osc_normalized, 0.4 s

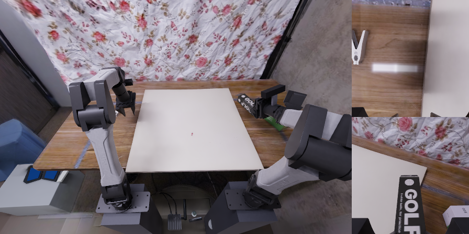R 376 -362 125, 90 25 -36, 32 -94 15, 32. L 407 294 86, 23 -3 -97, 9 -100 5, 49. Camera -149 37 634, 69 0 -72, -2 -100 -2

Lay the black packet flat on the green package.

[0.152, -0.636, 0.010, 0.031, 0.018, 0.017, 1.00, 0.191, 0.441, -0.124, 0.033, -0.037, -0.073, -0.36]
